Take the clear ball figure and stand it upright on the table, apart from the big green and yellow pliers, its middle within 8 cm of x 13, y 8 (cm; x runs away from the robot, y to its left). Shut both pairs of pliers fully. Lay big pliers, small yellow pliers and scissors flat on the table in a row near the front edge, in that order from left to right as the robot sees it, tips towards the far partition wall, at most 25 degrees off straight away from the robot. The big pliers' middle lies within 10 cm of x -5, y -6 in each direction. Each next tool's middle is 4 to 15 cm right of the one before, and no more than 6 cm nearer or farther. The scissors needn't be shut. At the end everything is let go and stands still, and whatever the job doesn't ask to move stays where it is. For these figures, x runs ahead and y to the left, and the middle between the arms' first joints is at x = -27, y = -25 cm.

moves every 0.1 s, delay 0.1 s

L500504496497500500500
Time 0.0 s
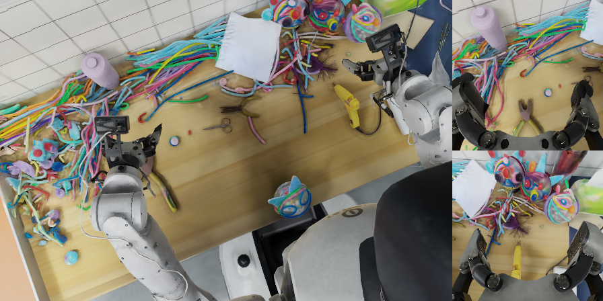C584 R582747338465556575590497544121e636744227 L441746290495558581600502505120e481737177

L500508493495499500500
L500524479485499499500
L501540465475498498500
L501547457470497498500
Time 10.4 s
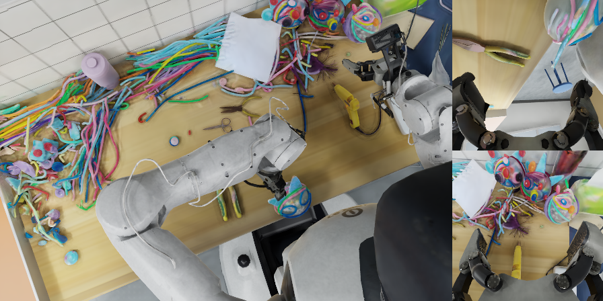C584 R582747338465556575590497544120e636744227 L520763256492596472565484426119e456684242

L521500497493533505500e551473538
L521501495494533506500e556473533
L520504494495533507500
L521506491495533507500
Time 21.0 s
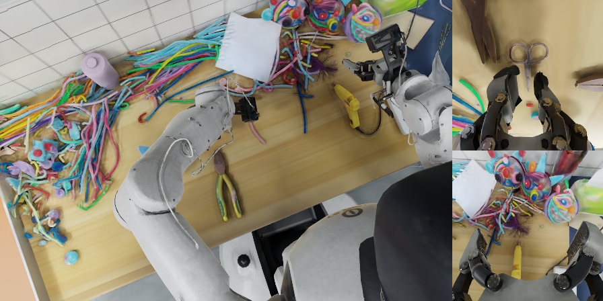C584 R582747338465556575590497544120e636744227 L489801298499600502517502402019e462683247

L503501498499501500481
L503501498500501500492
L502502498
L502501498
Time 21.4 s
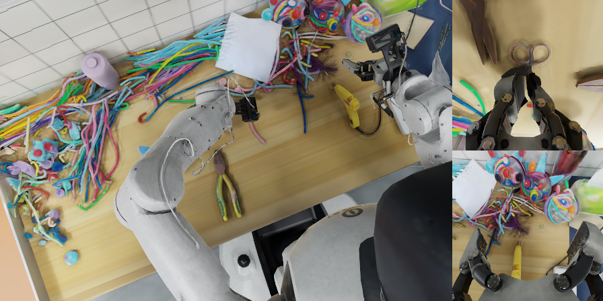C584 R582747338465556575590497544120e636744227 L489801298499600502517502401000e462683247

L501501498
L501501498
L501501499
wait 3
L500498499
L500496499
L500491500499499500519
L498487502500499500519
L498488505501500500514
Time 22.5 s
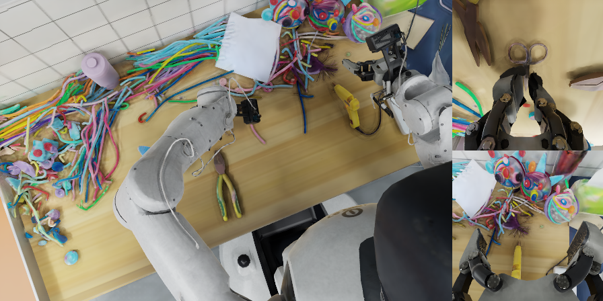C584 R582747338465556575590497544120e636744227 L490800296499600500516500401010e462683247

L498492505
L499495505
L499496505
L499496504
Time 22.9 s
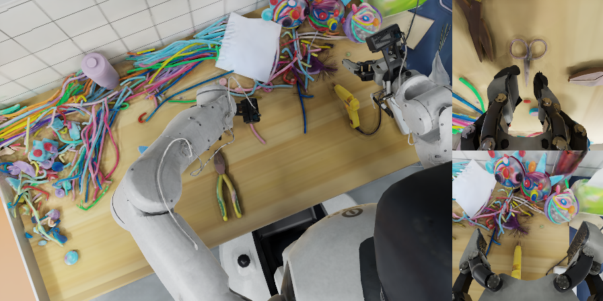C584 R582747338465556575590497544120e636744227 L490798296499600500516500401018e462682247

L499496504
L499497503
L499499502
hold
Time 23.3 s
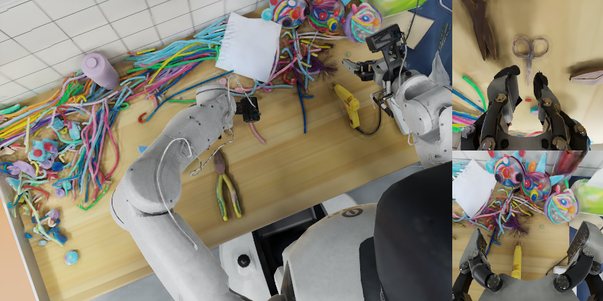C584 R582747338465556575590497544120e636744227 L489797297499600501516501401018e461681247

hold
L500500500501501500500
L501500499501502500500
L503503497500504500500
L503506497500505500500
L502509496499504500500
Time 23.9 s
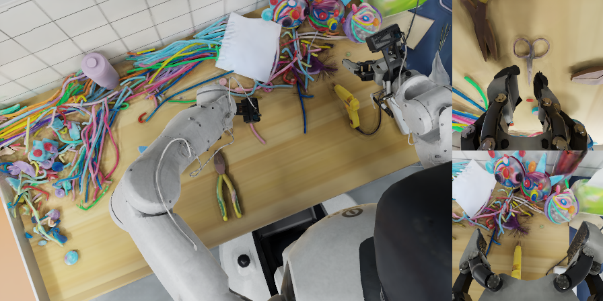C584 R582747338465556575590497544120e636744227 L490798297499600502513502401018e461681247

L501512497
L501510498
L501507497
L501504498
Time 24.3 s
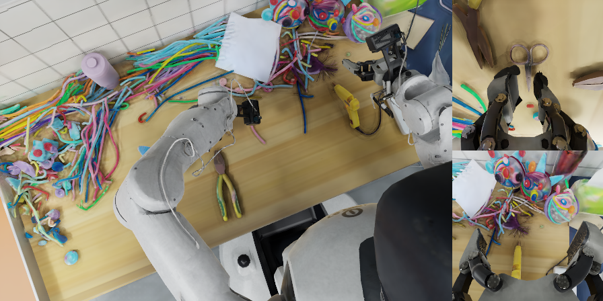C584 R582747338465556575590497544120e636744227 L490801297499600501511501401018e462683247

L500504498
L501503498500501500482
L501502498500501500482
L501502498500500500492
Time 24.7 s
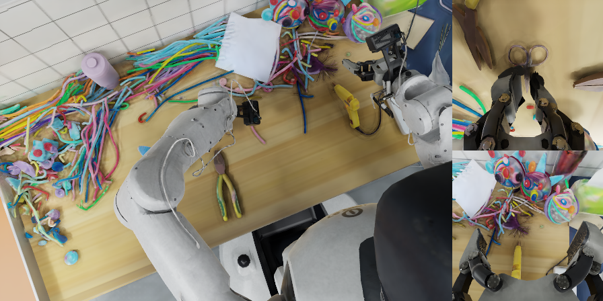C584 R582747338465556575590497544120e636744227 L490801297499600501511501401007e463683247

L501502498500500500495
L500502498500500500495
L500502498499500500495
L500501498
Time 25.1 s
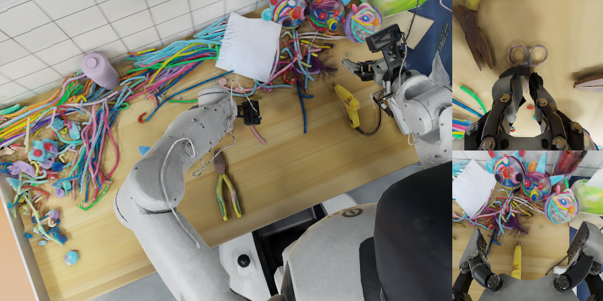C584 R582747338465556575590497544120e636744227 L490801297499600502511502401006e463683247

L500501498
L500501498
L500501498
L500501498
L500501498
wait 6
L500501498
L500501498
L500497498
L500492498
L506482496500505500496
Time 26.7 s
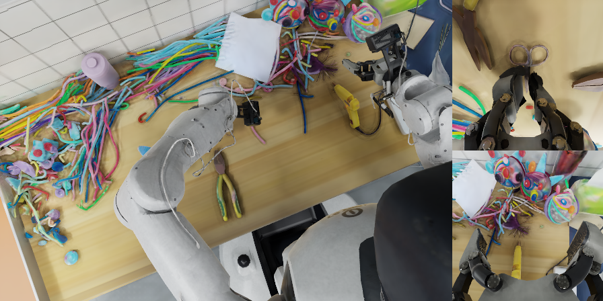C584 R582747338465556575590497544120e636744227 L490801296499600501511501401005e463683247

L510473497501510500496
L523479489501522500496
L533488482501531500496
L543494474500536499496
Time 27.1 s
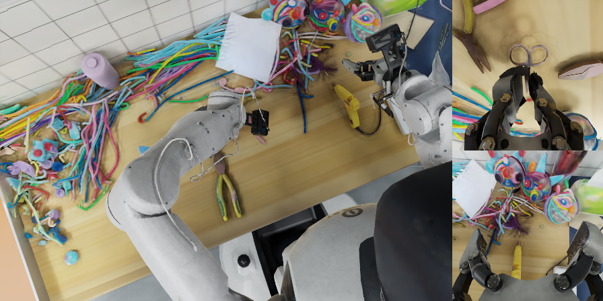C584 R582747338465556575590497544120e636744227 L497794291499600501488501401005e461677248

L544495474500538500496e510496507
L543496473500538500496e515496510
L546496473500537499496
L544496473500538500496
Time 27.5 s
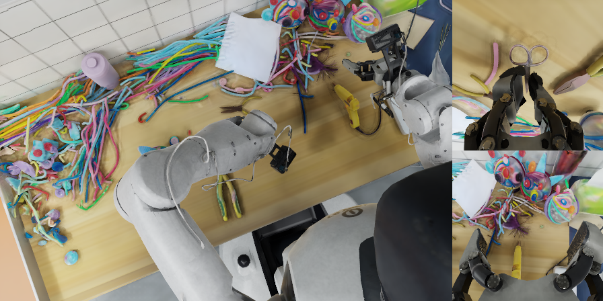C584 R582747338465556575590497544120e636744227 L514793280500600502438501422005e466676251

L543496474500538500496
L535501478500531500496
L528506483500525500496e536492514
L515513492500514501496e531497511
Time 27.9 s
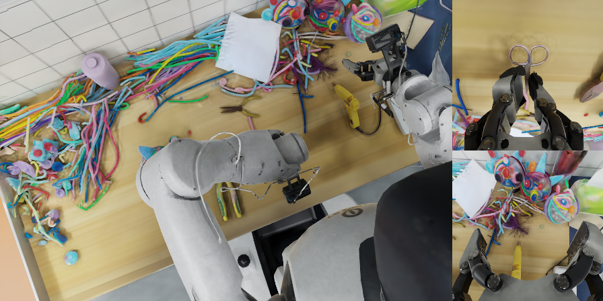C584 R582747338465556575590497544120e636744227 L531794269502600501408502460005e477674256

L505517500501506502496
L499513504
L500508501
L500503503
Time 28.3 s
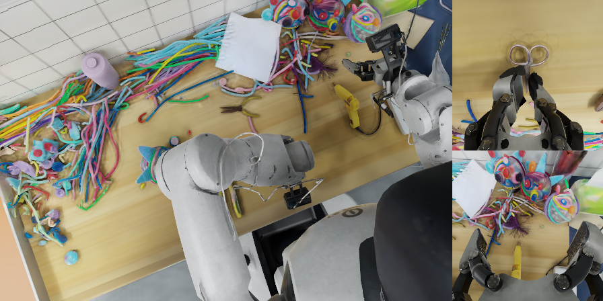C584 R582747338465556575590497544120e636744227 L533800267501600500405501469005e484676259

L501500503e506496502
L501499504e505495502
L499498505
L499498505
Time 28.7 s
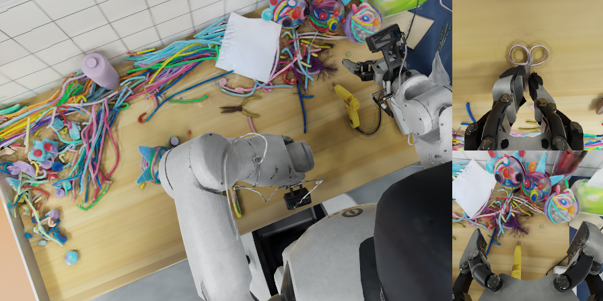C584 R582747338465556575590497544120e636744227 L533801267501600500405501469005e485676259

L500498505
L500498504
L500499502
hold
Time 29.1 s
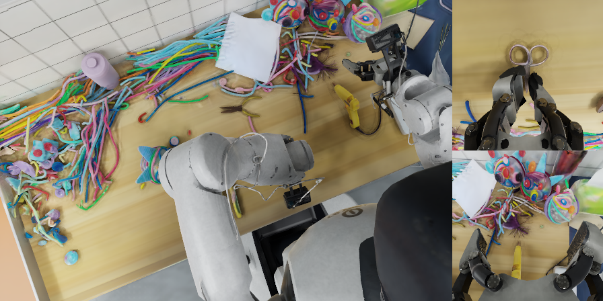C584 R582747338465556575590497544120e636744227 L533800268501600501405501469005e486675259

L501500500500500500516
L501500500500500500516
L500500500500500500512
hold
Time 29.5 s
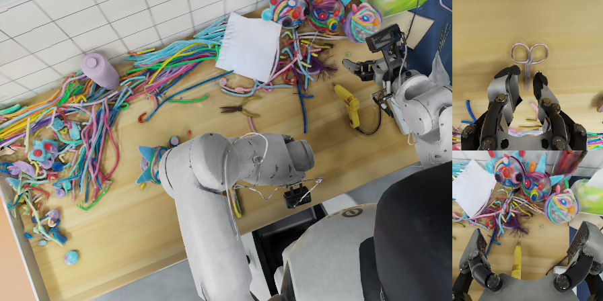C584 R582747338465556575590497544120e636744227 L533800268501600501405501469017e486675259

hold
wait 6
L500495500
L500490500
L494481504500495499500
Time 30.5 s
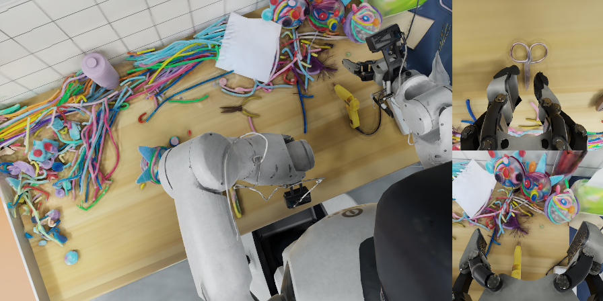C584 R582747338465556575590497544120e636744227 L533800268501600501405501469019e486675259

L488474507500491499500
L472479517501480500513e477480493
L462487524501470500513e472487489
L454493531501466501508
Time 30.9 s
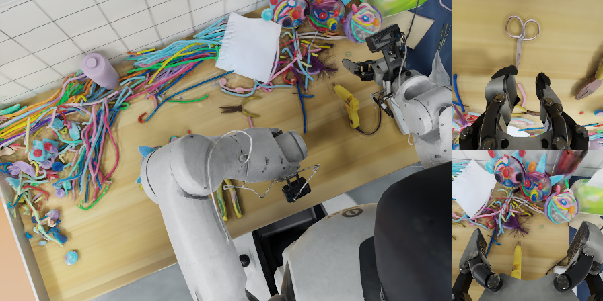C584 R582747338465556575590497544120e636744227 L526791272501600501414501449027e478668257

L454495534501464500500
L461496540501463500500
L465497544501463500500
L472497549501464500500
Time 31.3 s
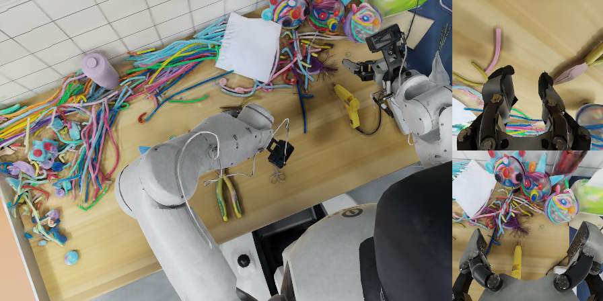C584 R582747338465556575590497544120e636744227 L508789286500600501452501412032e469668253

L475497552501463500500
L482500547501469500500
L486504540501474500500
L493512524500485500500
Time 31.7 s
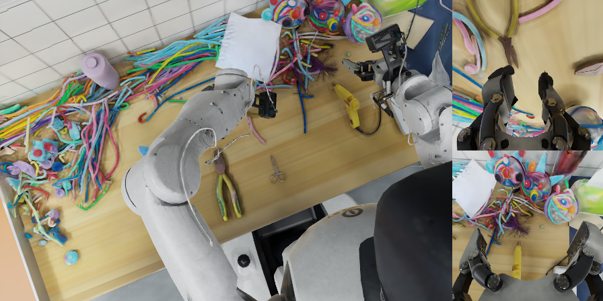C584 R582747338465556575590497544120e636744227 L499788305499600501499501400032e470673253

L497517511500494500500
L502515501
L501510499
L501505499
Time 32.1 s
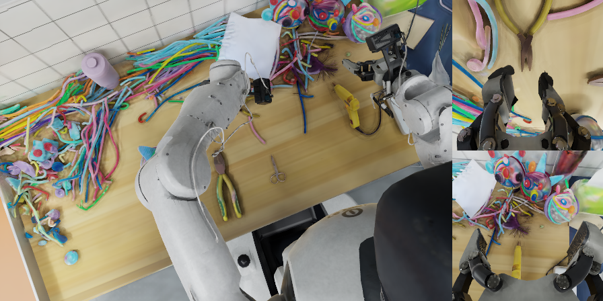C584 R582747338465556575590497544120e636744227 L497793310499600502509502400032e474679255

L501502499
L501501499
L501501499
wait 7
L502502500
L503503501
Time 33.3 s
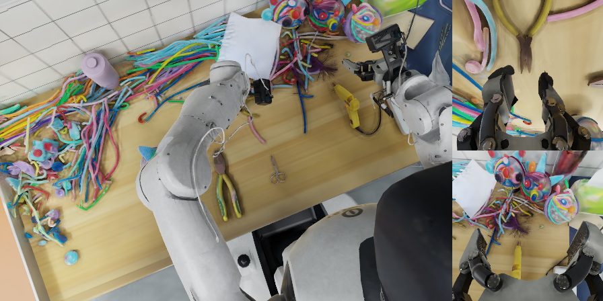C584 R582747338465556575590497544120e636744227 L497794310499600501509501400032e474680255

L503508501
L502512502
L501516501
L499516501
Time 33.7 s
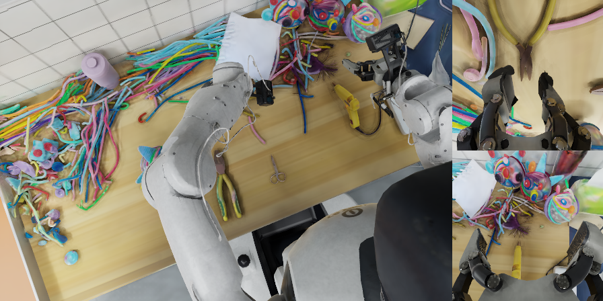C584 R582747338465556575590497544120e636744227 L499797310499600502509502400032e476683255

L498511500
L499506500
L499502500500500500468
L499500500500500500468
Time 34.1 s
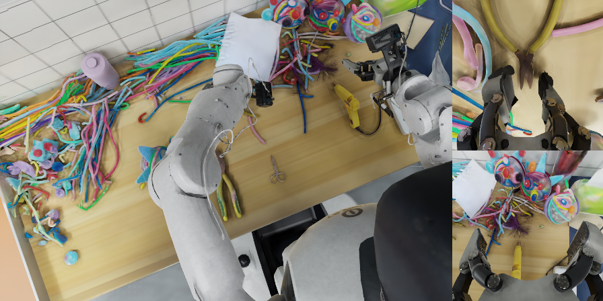C584 R582747338465556575590497544120e636744227 L499801310499600502509502400025e478686255

L499500500500500500481
L499500500500500499487
L499500500500500499487
L498500499499500500487
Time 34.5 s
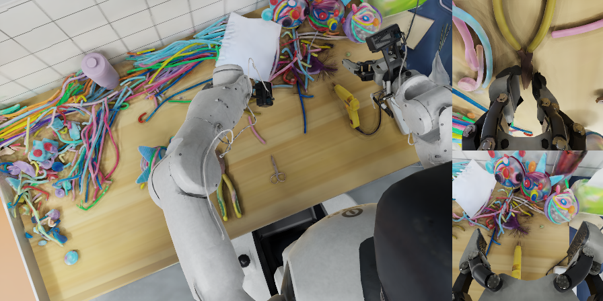C584 R582747338465556575590497544120e636744227 L499801310500600502509502400014e478686255

hold
hold
hold
hold
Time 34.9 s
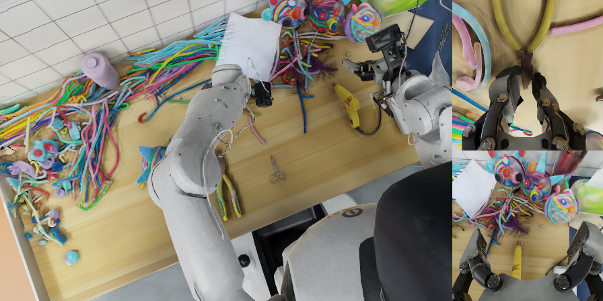C584 R582747338465556575590497544120e636744227 L498801310500600501509501400014e478686255

L501497500
L501494500
L501485500
L499478501
L500481503
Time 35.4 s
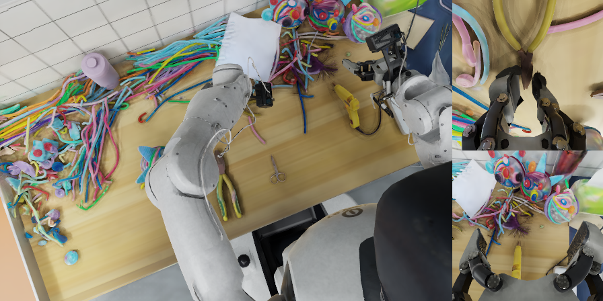C584 R582747338465556575590497544120e636744227 L499798309500600500509500400014e477684255

L500487502
L501493501
L500496502
L500498502
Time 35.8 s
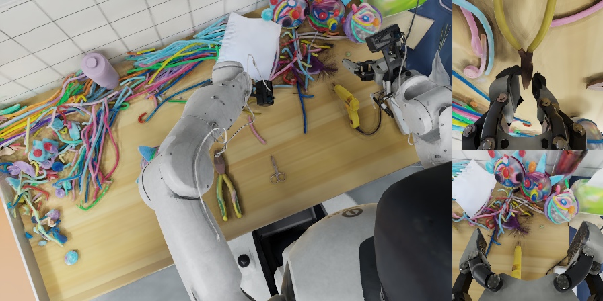C584 R582747338465556575590497544120e636744227 L499794309500600500509500400014e475680255

L500498502
L500498502
L500498502
L500498502
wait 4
L500495500
L500491500
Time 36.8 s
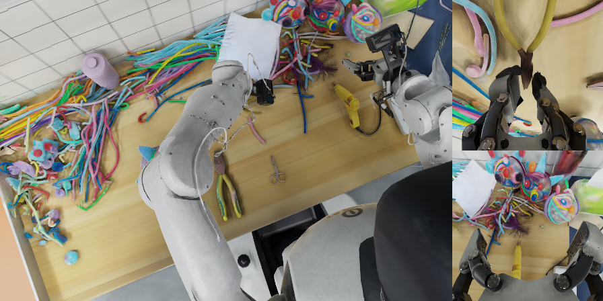C584 R582747338465556575590497544120e636744227 L499794309500600501509501400014e475679255

L502483494501505500490
L504477488500511500490
L508483476500523500490
L511493467500533500490
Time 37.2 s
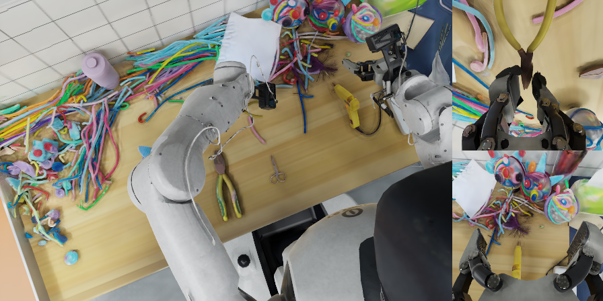C584 R582747338465556575590497544120e636744227 L500787307500600502496502400014e471673254

L514500456498537500490
L514500456499538500490
L514500455499538500490
L514501455499538500490
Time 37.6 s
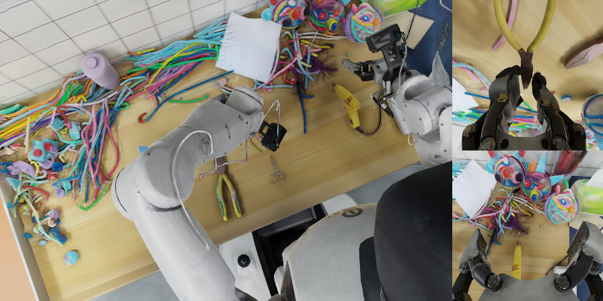C584 R582747338465556575590497544120e636744227 L505786291500600502445502416014e467666252

L514503456498538500490
L513505456498537501490
L510515465499529501490
L507525473499521500490
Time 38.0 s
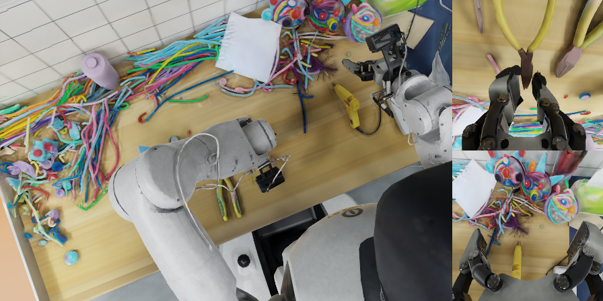C584 R582747338465556575590497544120e636744227 L510787276501600502410502456014e468663252

L503531484499511500490
L501532490498503500490
L500523497
L500514497
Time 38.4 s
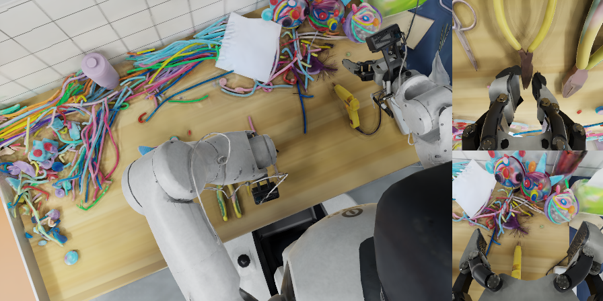C584 R582747338465556575590497544120e636744227 L512798271501600501405502468014e472668254

L500506498
L500503498
hold
hold
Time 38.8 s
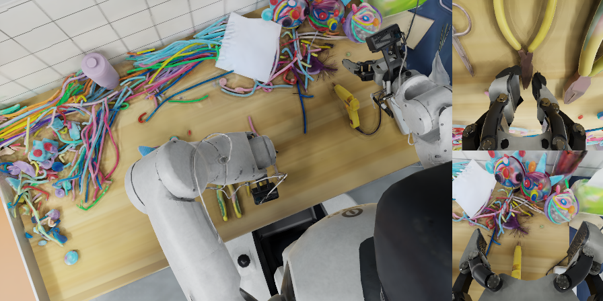C584 R582747338465556575590497544120e636744227 L512800271501600501405501468014e472670255

hold
hold
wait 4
L500500500500500500519
L500500500500500500519
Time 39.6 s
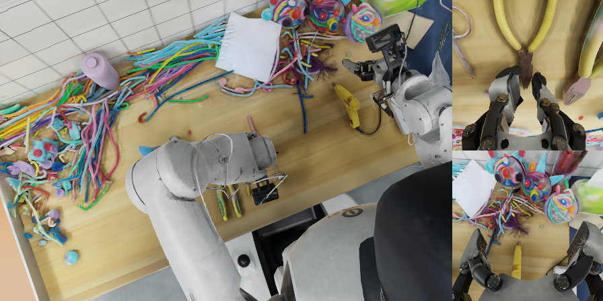C584 R582747338465556575590497544120e636744227 L512800270501600501405501469015e473671255

L500495500500500500515
L500489500
L500470496
L501454492
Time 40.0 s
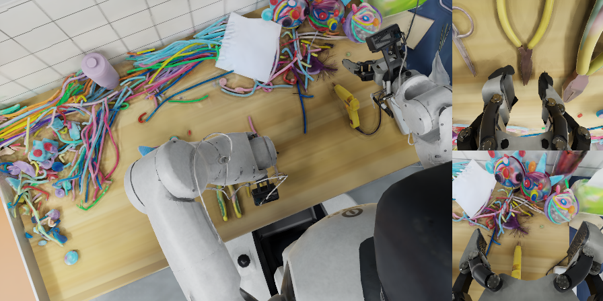C584 R582747338465556575590497544120e636744227 L512797269501600500405501469031e472667254

L503442484
L504437476
L505438473
L505441474
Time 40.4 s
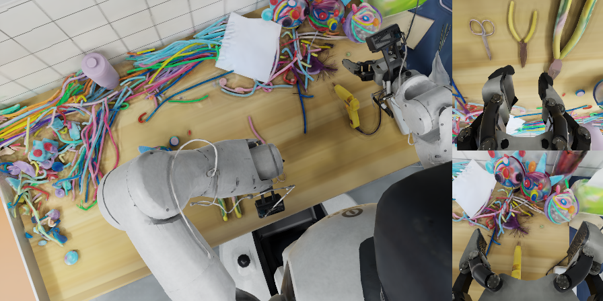C584 R582747338465556575590497544120e636744227 L513775261501600500405501468031e466651248

L504459483
L502477492e506473490
L500490497e509483497
L498496499
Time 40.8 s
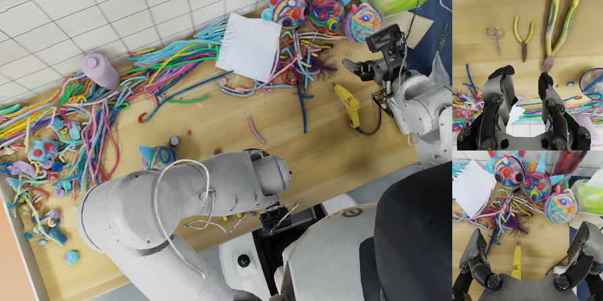C584 R582747338465556575590497544120e636744227 L514761255502600501405502469031e464639241

hold
L500499498
L500499498
hold
hold
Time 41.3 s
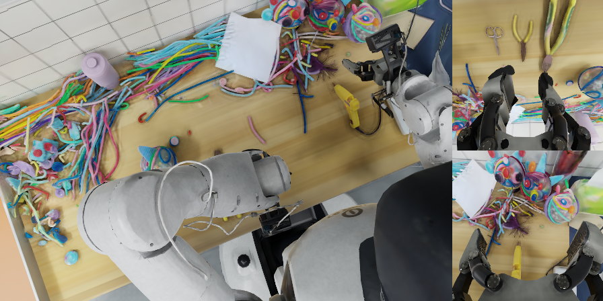C584 R582747338465556575590497544120e636744227 L514761255501600501405501469031e465638241

hold
L497501499500501500500
L495502498501502500500
L482506495503507501500
L470510491504512501500e494492490
L457513484504515501500e489491484
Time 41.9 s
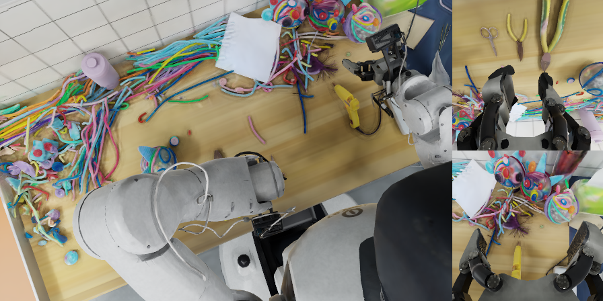C584 R582747338465556575590497544120e636744227 L509762254501600504403502477031e463637239

L448514482505518502500
L446515478505519502500
L446515478506519501500
L445514478506519500500
